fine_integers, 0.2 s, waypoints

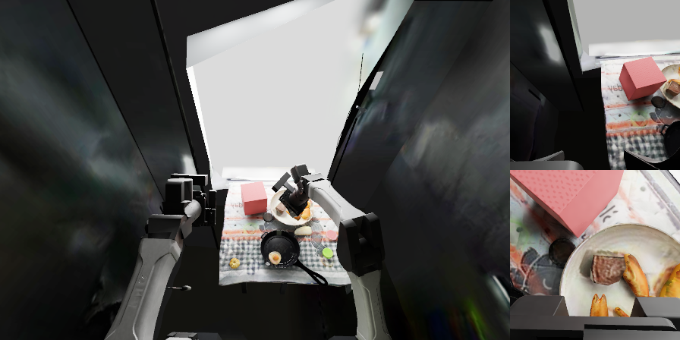R 474 -91 58, 24 30 -92, 80 -59 2, 20. L 336 244 247, 75 -2 -66, -3 -100 -1, 74. Camera -47 64 853, 70 1 -72, 2 -100 0
47358,-9117,5790,-26185,-13267,-5315,2014,33575,24421,24694,28500,-539,12995,7400

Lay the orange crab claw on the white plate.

47680,-8890,5381,-26106,-13379,-5361,1407,33569,24426,24670,28514,-539,12969,7400
